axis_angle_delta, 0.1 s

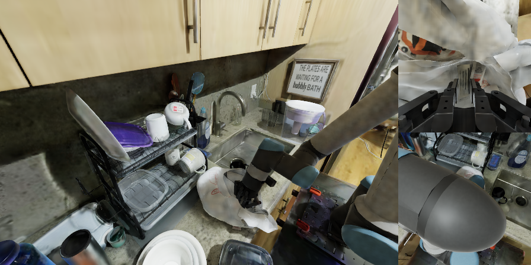R 363 195 199, 13 40 -91, -93 36 2, 18. Camera 207 602 800, 57 -64 -51, -75 -66 -3

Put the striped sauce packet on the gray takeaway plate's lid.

position: -0.9 -0.3 2.8; rotation: -0.86 0.44 0.25 4.1; gripper: 1.8
